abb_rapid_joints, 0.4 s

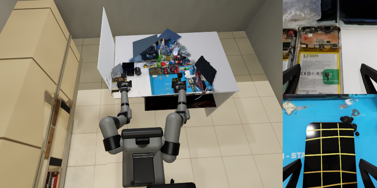R joints -18 18 6 -68 9 43 -15, 595 -373 28, 63 -2 -78, -2 -100 0, 86. L joints -12 -20 12 -67 -21 36 -4, 644 132 20, 71 1 -70, 0 -100 -1, 89. Camera -158 4 1315, 46 -2 -89, -6 -100 -1
T_ROB_R: MoveAbsJ [-18.2,18.5,5.9,-67.9,9.4,43.3,-15.1], vmax, fine, tool0;
T_ROB_R: g_MoveTo 85.9;
T_ROB_L: MoveAbsJ [-12.1,-19.6,12.4,-66.7,-20.9,36.1,-3.6], vmax, fine, tool0;
T_ROB_L: g_MoveTo 89.4;

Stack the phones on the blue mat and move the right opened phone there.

T_ROB_R: MoveAbsJ [-18.2,18.4,5.9,-67.8,9.4,42.8,-15.1], vmax, fine, tool0;
T_ROB_R: g_MoveTo 90.0;
T_ROB_L: MoveAbsJ [-11.9,-19.4,12.2,-66.5,-21.0,36.3,-4.0], vmax, fine, tool0;
T_ROB_L: g_MoveTo 90.0;
